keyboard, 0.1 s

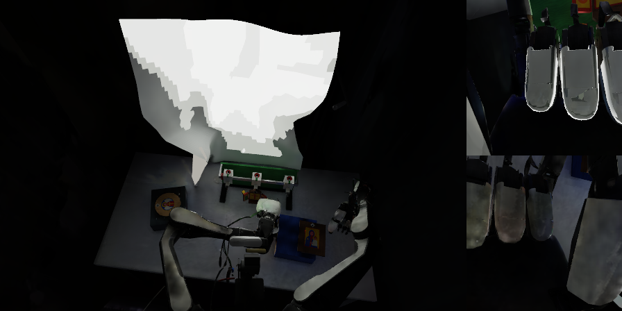R 400 1197 419, -91 31 -26, -30 -95 -9, 24, tips 44 97 69, 47 47 75, 26 76 7, 41 75 -7, 54 72 -21. L 148 1141 433, 66 75 -5, 4 3 100, 40, tips 45 -103 69, 44 -38 72, 25 -71 7, 30 -78 -17, 50 -69 -22. Camera 1288, -1 83 56, 100 2 0

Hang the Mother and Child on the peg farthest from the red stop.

R> z7 L> a14 r1 w5 q1 z5
